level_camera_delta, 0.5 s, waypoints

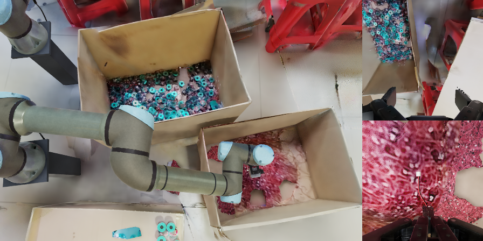R 301 1171 111, 1 100 5, -99 1 -17, 2. L -280 479 695, 48 87 4, -9 0 100, 88. Camera 1304, 0 97 25, 100 0 0

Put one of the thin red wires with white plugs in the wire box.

R498536508501497500498
